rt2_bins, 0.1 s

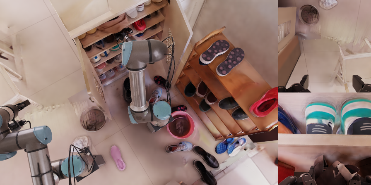R 701 -405 673, 86 -6 -50, 4 100 -5, 59. L 379 356 986, 47 -1 -88, 2 100 0, 87. Camera -148 -45 1979, 25 -16 -95, -53 -85 0

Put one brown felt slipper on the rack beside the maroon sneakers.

0 128 128 128 128 129 128 198 128 128 128 128 128 128 2
